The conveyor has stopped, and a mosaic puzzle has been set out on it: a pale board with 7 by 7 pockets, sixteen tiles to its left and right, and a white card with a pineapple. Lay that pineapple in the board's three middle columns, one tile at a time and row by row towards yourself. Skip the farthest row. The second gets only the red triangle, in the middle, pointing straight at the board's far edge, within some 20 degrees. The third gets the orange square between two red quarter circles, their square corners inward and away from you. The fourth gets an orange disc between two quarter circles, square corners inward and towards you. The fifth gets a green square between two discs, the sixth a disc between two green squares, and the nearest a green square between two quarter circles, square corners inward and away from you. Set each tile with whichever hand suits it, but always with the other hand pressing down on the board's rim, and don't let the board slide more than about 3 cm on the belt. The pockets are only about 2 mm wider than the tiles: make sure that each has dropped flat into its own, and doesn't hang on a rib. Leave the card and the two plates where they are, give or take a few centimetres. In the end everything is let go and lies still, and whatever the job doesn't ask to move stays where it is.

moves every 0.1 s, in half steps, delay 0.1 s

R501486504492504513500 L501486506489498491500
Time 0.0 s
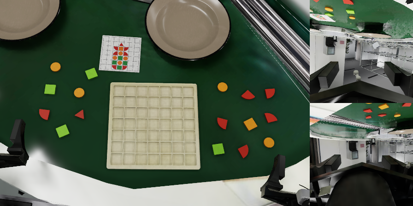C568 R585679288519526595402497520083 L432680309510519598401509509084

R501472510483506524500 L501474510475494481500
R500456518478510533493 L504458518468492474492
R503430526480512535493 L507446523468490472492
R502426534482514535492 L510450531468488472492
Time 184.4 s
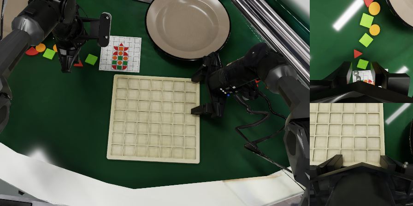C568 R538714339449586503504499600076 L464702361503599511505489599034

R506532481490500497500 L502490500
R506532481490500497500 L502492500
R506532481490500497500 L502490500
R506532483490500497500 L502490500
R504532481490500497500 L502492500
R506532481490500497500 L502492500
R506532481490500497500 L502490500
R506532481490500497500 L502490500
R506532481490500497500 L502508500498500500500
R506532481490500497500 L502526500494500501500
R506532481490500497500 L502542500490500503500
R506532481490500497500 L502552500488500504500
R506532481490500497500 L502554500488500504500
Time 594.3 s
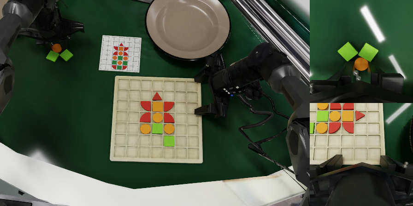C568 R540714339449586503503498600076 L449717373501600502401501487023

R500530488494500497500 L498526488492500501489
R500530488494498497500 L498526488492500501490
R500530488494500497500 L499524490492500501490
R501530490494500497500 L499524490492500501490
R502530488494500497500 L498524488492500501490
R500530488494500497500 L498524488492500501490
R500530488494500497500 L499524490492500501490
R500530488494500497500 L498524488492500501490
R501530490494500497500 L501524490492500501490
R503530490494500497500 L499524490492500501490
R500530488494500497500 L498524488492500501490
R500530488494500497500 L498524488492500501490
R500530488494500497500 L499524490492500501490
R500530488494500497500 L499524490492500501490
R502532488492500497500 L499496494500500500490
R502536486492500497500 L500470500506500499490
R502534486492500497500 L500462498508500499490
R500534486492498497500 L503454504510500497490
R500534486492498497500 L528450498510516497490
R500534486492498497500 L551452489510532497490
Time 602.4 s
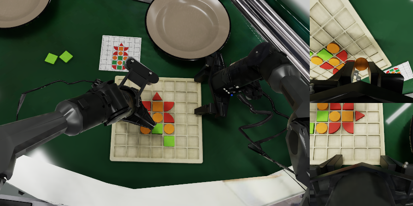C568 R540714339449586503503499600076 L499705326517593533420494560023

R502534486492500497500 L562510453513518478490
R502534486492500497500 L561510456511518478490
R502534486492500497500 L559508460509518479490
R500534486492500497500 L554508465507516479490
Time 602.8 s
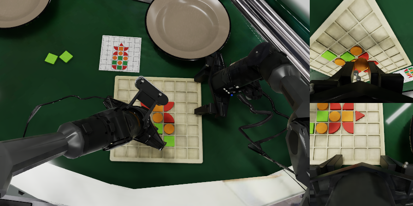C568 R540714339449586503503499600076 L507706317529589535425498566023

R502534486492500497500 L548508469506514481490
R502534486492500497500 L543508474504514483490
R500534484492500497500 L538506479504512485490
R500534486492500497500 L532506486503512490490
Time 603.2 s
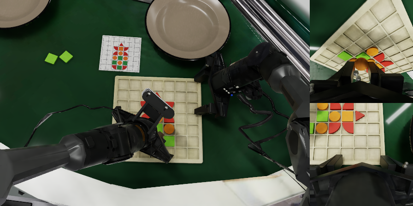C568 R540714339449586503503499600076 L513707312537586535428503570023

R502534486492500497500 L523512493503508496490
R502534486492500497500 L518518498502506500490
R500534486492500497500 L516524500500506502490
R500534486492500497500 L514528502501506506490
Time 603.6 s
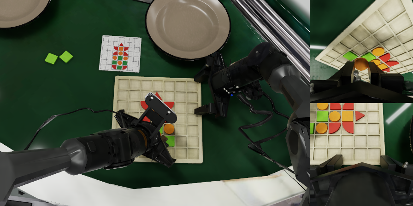C568 R540714339449586503503499600076 L514707310539585535429503571023

R502534486492500497500 L515528504501506508490
R502534486492500497500 L512524502501504506490
R500534486492500497500 L510520503501504504490
R500534486492500497500 L510516503
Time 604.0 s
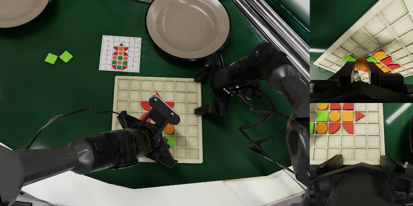C568 R540714339449586503503499600076 L515710310536587534429501571023

R502534486492500497500 L511514505
R502534486492500497500 L511512505
R500534484492500497500 L510512503
R500534484492500497500 L510512503
R502534486492500497500 L510512503
R502534486492500497500 L508514503
R502534486492500497500 L510514503
R500534484492500497500 L510512503
R502534486492500497500 L510512503
R502534486492500497500 L511512505
R500534486492498497500 L509512505
R502534486492500497500 L508514503
R502534486492500497500 L508514503
R500534486492500497500 L508514503
R500534486492500497500 L508514503
R502534484492500497500 L508514503
R502534484492500497500 L508514503
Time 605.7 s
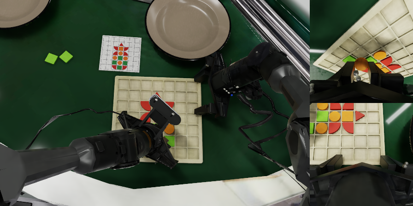C568 R540714339449586503503499600076 L515710310535587534429501571023

R502534486492500497500 L508510503
R502534486492500497500 L508504503
R500534486492498497500 L506500503
R500534484492498497500 L504498501
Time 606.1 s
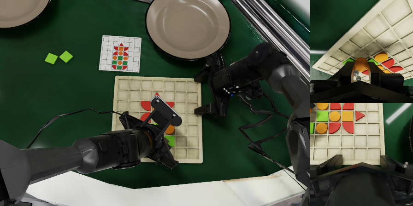C568 R540714339449586503503499600076 L516712310535587534430501572023

R502534484492500497500
R502534486492500497500
R502534486492500497500
R502534486492500497500
R500534486492500497500
R502534486492500497500
R502534486492500497500
R502534486492500497500 L500508502
R500534484492500497500 L500516502499500504490
R500534484492500497500 L498520500497500504490
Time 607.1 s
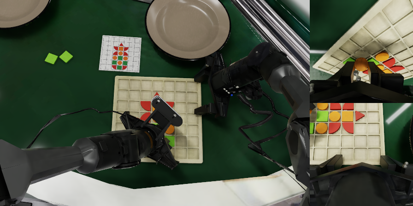C568 R540714339449586503503499600076 L516712310536587534431501572023

R502534486492500497500 L496522499497498506490
R502534486492500497500 L494520497497498506490
R500534486492500497500 L492518497497498504490
R502534486492500497500 L487518494497498504490
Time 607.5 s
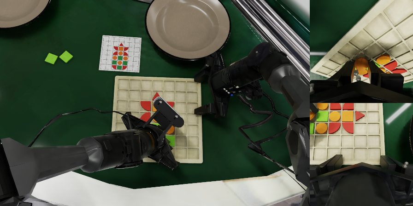C568 R540714339449586503503499600076 L516714311535588533431500573023

R502534486492500497500 L485516492497498506490
R502534486492500497500 L482518488497498506490
R502534486492500497500 L478518487495498507490
R500534486492500497500 L476518485495498507490
R502534486492500497500 L473520481495500509490
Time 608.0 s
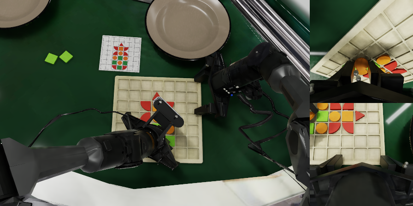C568 R540714339449586503503499600076 L516714310535588533431500573023

R502534486492500497500 L473520475495502509490
R502534484492500497500 L471522467495502511490
R500534484492500497500 L474520471495502509490
R500534486492500497500 L477518479495500509490
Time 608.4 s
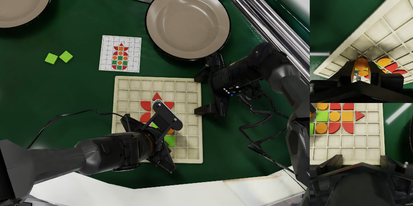C568 R540714339449586503503499600076 L516714309535588532433500574023

R502534486492500497500 L470520488495496509490
R502534484492498497500 L463522493495494511490
R502534484492498497500 L461522495495494511490
R502534486492500497500 L465520493495494511490
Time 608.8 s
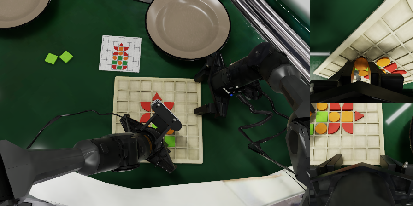C568 R540714339449586503503499600076 L515714309535588532432500574023

R502534484492500497500 L469518492495496509490
R502534484492498497500 L475516493495496509490
R502534486492498497500 L481514494497496508490
R502534484492498497500 L485512496497496506490
R502534484492500497500 L490508497497496506490
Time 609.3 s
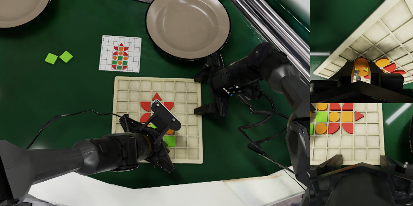C568 R540714339449586503503499600076 L515714309535588532432500574023

R502534486492500497500 L490508497497496506490
R502534484492498497500 L488510498497496506490
R502534484492498497500 L488508498497496504490
R502534484492498497500 L488508498497496504490
R502534484492498497500 L488508498497496504490
R502534484492498497500 L489510495497496504490
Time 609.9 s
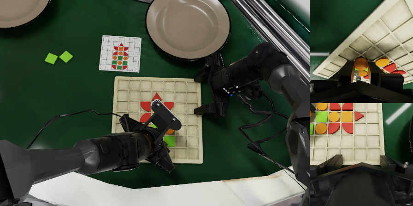C568 R540714339449586503503499600076 L515714309535588532432500574023

R502534484492498497500 L489510495497498504490
R502534484492498497500 L489508495
R502534484492498497500 L490508497
R502534484492498497500 L490508497
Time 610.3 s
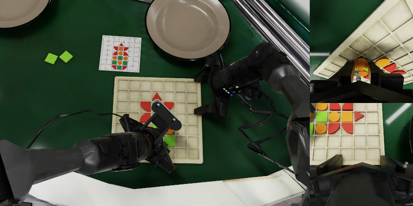C568 R540714339449586503503499600076 L515714309535588532433500574023

R502534486492498497500 L490508497499496504490
R502534486492498497500 L489508495499496504490
R502534484492498497500 L490508497499496504490
R502534484492498497500 L488508498
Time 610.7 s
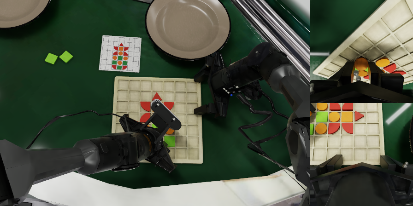C568 R540714339449586503503499600076 L515714309535588532432500573023

R502534484492498497500 L490508497
R502534484492500497500 L490508497499498504514
R502534486492498497500 L492506497498500502509
R502534484492498497500 L496492499500500498500
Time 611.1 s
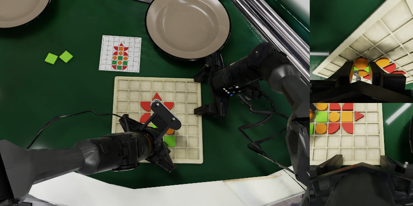C568 R540714339449586503503499600076 L515714309535588532432500573030

R502534484492500497500 L500476500503500494500
R502534484492498497500 L507468505503498492500
R502534484492498497500 L513464510505498489500
R502534486492498497500 L514474512503498492500
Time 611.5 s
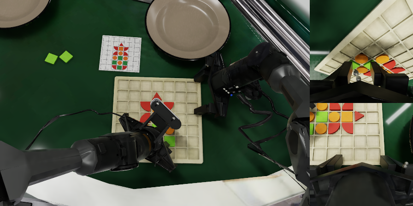C568 R540714339449586503503499600076 L516712309537587533432501573032

R502534486492498497500 L514482512501498494500
R502534484492500497500 L508492511502498498478
R502534484492500497500 L503502508500498500478
R502534484492498497500 L501518504499498504480
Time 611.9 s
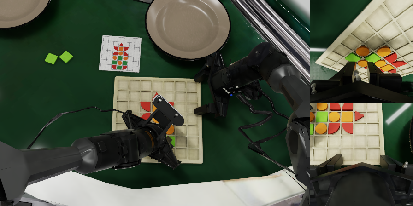C568 R540714339449586503503499600076 L518710310539586534432502573015

R502536484492498497500 L498530502497498506489
R502534484492498497500 L490534499495498509500
R502534484492498497500 L485532494495498509500
R502534484492498497500 L477524495497498506500
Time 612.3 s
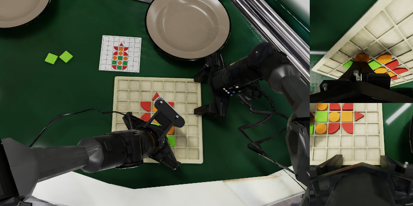C568 R540714339449586503503499600076 L517714310536587533431500573000

R502534484492498497500 L467524496495496509500
R502534484492498497500 L465522497495496509500
R502534486492500497500 L462520499497496508500
R502534484492500497500 L461522497495494511500
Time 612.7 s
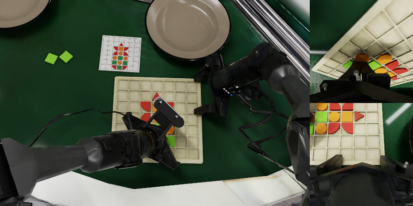C568 R540714339449586503503499600076 L517714310536587533432501573000

R502534484492498497500 L461526497495494511500
R502534484492498497500 L475524481495500511500
R502534484492498497500 L488520467497506510500
R502534484492498497500 L487518463497506510500
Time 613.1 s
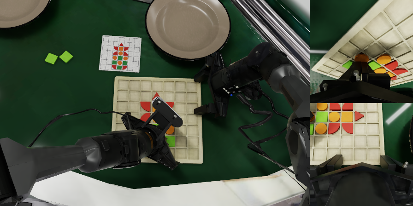C568 R540714339449586503503499600076 L517714310537587533432502573000

R502534484492498497500 L485518464497506510500
R502534484492498497500 L480520470495504511500
R502534484492498497500 L475522481495500511500
R502534486492498497500 L478518485497500510500
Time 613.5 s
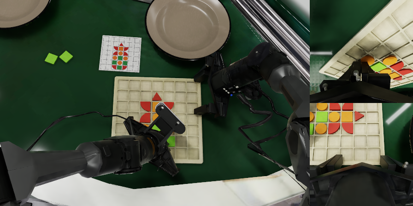C568 R540714339449586503503499600076 L518714307538587532434501575000

R502534486492500497500 L480514487497498508500
R502534484492498497500 L479498493499498504500
R502534484492498497500 L480482499500496500500
R502534484492500497500 L480470499501496496500
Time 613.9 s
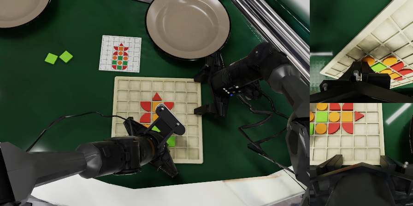C568 R540714339449586503503499600076 L517714307537587531435500576000

R502534484492498497500 L488460498503496492500
R502534484492498497500 L490462497503496492500
R502534484492498497500 L492468499501496494500
R502534484492498497500 L492480499
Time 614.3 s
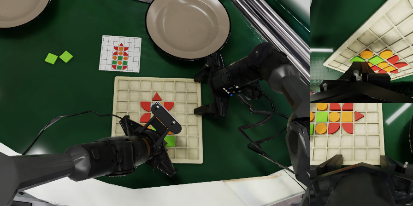C568 R540714339449586503503499600076 L516708306541585533434502575000

R502534484492498497500 L492492499
R502534486492500497500 L492496499
R502534486492500497500 L494498499
R502534484492498497500 L494498499
R504534483492498497500 L494498499
R502534486492500497500 L494498499
R502534486492498497500 L494498499
R502534484492498497500 L494498499
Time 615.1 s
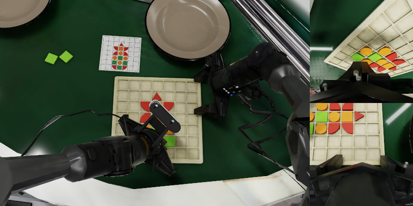C568 R540714339449586503503499600076 L516706306541585534434502575000

R502534484492500497500 L494500499
R502534484492498497500
R502534486492498497500
R502534484492498497500
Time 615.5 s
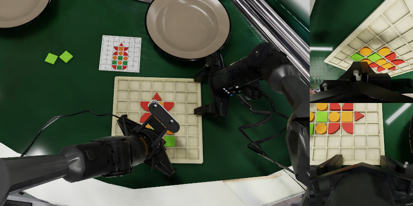C568 R540714339449586503503499600076 L515706306541585534433502575000

R502534484492500497500
R502534484492498497500 L507512507
R502534484492498497500 L516524516499498504500
R502534484492498497500 L523532521
R502534484492498497500 L525530523499498504500
R502534484492498497500 L520522517
R502534484492498497500 L516518512500500502500
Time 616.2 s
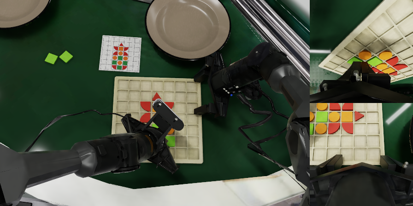C568 R540714339449586503503499600076 L517711308538587533432501574000

R502534486492500497500 L511518507498500502500
R502534484492498497500 L511512507
R502534484492498497500 L509512505
R502534484492498497500 L506512503500500502500
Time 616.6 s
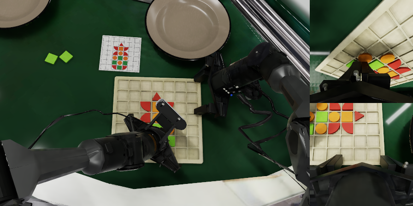C568 R540714339449586503503499600076 L518714309536588532432500574000

R502534484492500497500 L506510503
R502534486492498497500 L502514502
R502534486492498497500 L500518500499500504500
R502534484492498497500 L500520500
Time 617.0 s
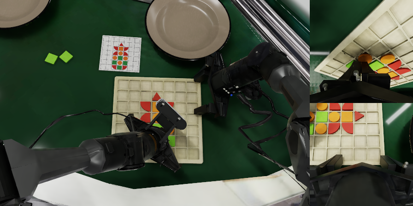C568 R540714339449586503503499600076 L518714309536588533432500573000

R502534484492500497500 L500518500
R502534486492500497500 L500518500
R504534483492498497500 L500518500
R502534484492498497500 L500518500
R502534484492498497500 L500518500
R502534484492500497500 L500518500
R502534484492498497500 L500518500
R502534484492498497500 L500516500
R502534486492500497500 L500516500
R502534484492500497500 L500516500
R502534484492498497500 L500518500
R502534484492498497500 L500518500
R502534484492498497500 L500516500
R502534484492500497500 L500502500500500500500
R502534484492500497500 L500488500502500498500
R502534484492498497500 L500486500
R504534483492498497500 L500484500501500496500
R502534484492498497500 L514486498501502496500
R502534484492498497500 L528486498503504494500
R502534484492498497500 L540486497503506492500
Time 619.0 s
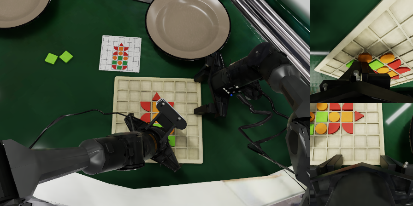C568 R540714339449586503503499600076 L518714310536587533432500573000

R502534484492500497500 L544488498503506492500
R502534484492500497500 L538490497501506494500
R504534483492498497500 L528496496
R502534484492498497500 L518504496500502498500
